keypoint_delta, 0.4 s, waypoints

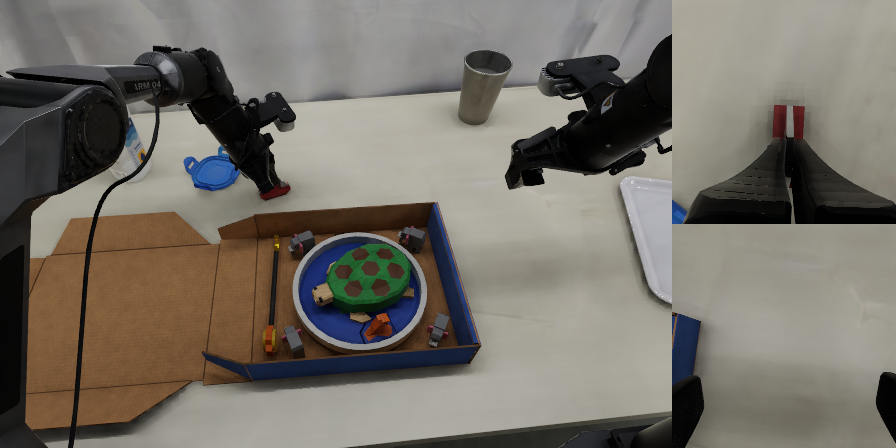R 271 383 392, -9 91 40, 98 0 21, 99. L -120 507 509, 28 95 12, 40 0 -92, 4. Camera 548, -1 78 63, 100 2 0

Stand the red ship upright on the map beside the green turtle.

R500500500496500499504500501 L508450482498500511500500501
